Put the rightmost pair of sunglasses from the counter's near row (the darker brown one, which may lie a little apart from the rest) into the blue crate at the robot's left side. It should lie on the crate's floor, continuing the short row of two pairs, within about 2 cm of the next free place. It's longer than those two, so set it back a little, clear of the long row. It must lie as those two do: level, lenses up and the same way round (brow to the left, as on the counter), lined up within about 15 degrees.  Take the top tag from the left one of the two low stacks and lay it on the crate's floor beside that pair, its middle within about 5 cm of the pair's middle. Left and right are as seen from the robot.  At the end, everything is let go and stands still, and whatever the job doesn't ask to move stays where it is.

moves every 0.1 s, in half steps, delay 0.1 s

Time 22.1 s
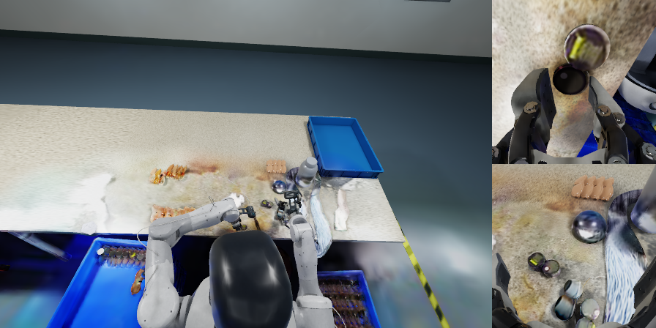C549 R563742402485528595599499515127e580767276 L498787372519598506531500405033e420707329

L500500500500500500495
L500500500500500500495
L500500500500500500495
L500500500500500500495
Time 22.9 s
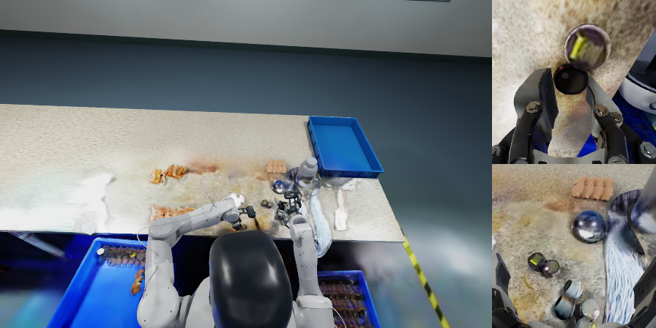C549 R563742402485528595599499515127e580767276 L498787373519598506531500405030e420706329

hold
L498478499500500500506
L496456500
L471454503503496499500
L445466500503494499500
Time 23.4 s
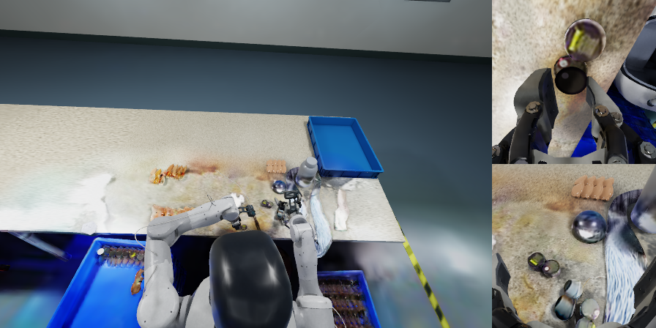C549 R563742402485528595599499515127e580767276 L496781372520598507532500405030e417704329

L440478498500494500500
L441484496500494500500
L434492496500494500500
L427496497500492500500
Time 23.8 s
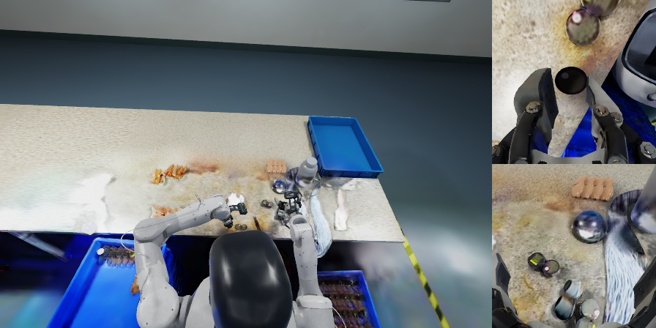C549 R563742402485528595599499515127e580767276 L482778372519598508537500407030e407701325

L453498497
L452498495500496500500
L440498494500494500500
L425500496500492500500
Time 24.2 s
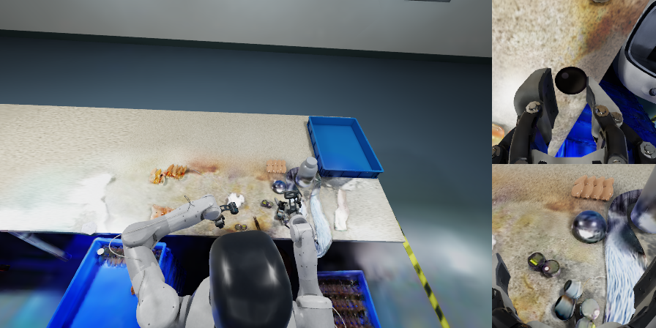C549 R563742402485528595599499515127e580767276 L470778371519598509541500409030e399700320

L451500497
L451500497500494500500
L439498495500492500500
L424498495500492500500
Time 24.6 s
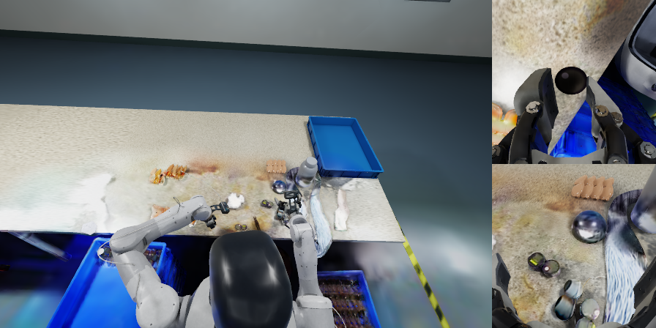C549 R563742402485528595599499515127e580767276 L458777371518598510545500411030e391699314

L451498497
L451500497500494500500
L441500496500494500500
L425500496499492502500
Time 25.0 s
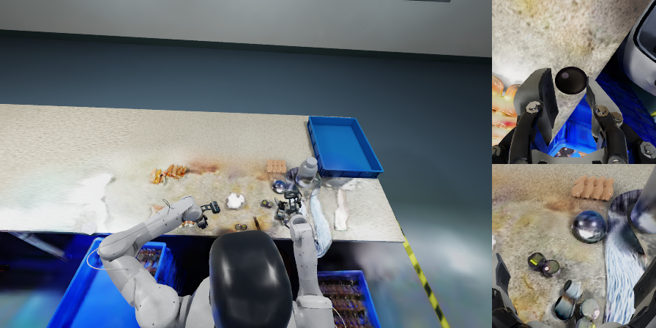C549 R563742402485528595599499515127e580767276 L447777370518598510549500413030e385697307

L451498497500494500500
L450500496500494500500
L438500493498494499500
L424500494500490500500
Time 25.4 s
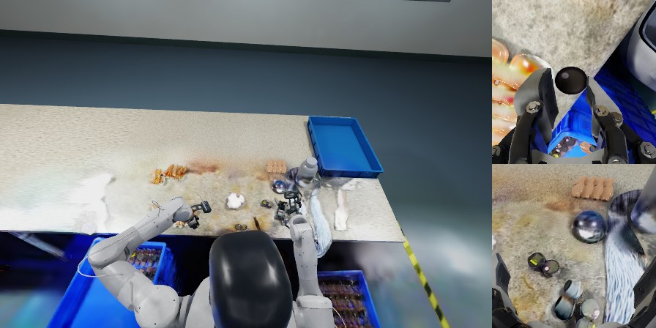C549 R563742402485528595599499515127e580767276 L435777369518598511552500415030e381696301

L448500495500492500500
L450502489499494502500
L439502485500494500500
L425504481500492500500
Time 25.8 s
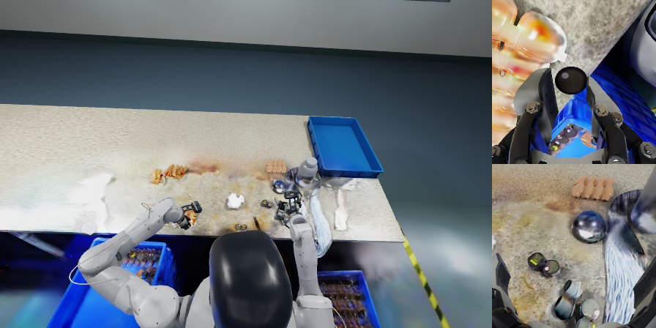C549 R563742402485528595599499515127e580767276 L423776368517598512557500418030e377694295

L449504487
L453504482499496502500
L441506475
L429508467500494500500
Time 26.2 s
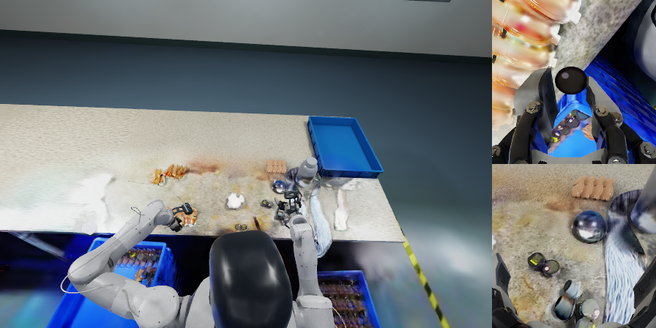C549 R563742402485528595599499515127e580767276 L412777364517598513559500419030e374693288

L453506478
L455506472497500501500
L448506464497506501500
L436510457
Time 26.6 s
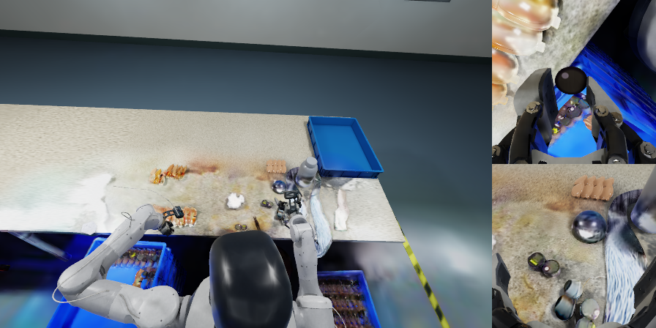C549 R563742402485528595599499515127e580767276 L402778358517598512559500419030e371691280

L456508470500502500500
L460508466
L454510456500504500500
L445512446499504502500
